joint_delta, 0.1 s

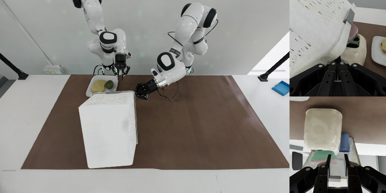R joints 26 -40 2 -164 -86 158 -80, 408 -200 198, 84 2 -55, -5 100 -4, 26. L joints -41 14 1 -107 -97 148 114, 573 -106 214, 28 -87 -39, -95 -31 0, 1. Camera 992 -38 790, -59 1 -81, 1 100 1

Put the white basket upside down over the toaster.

R504488493494538495462500 L500500500500500500500499
